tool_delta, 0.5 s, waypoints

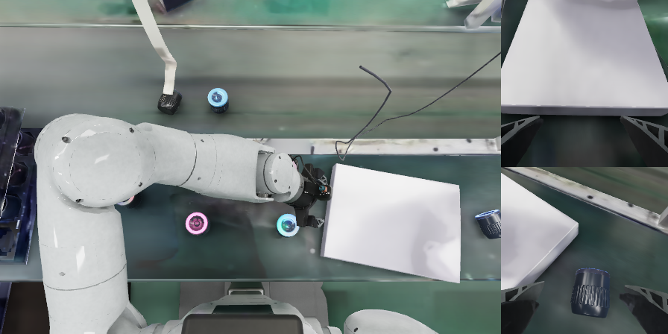R 647 729 48, -25 79 55, 90 -2 44, 78. L 187 768 118, 63 77 -12, -19 0 -98, 79. Camera 847, 0 96 27, 100 0 0

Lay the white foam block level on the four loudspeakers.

R501453534533479442501 L500500500500500500500
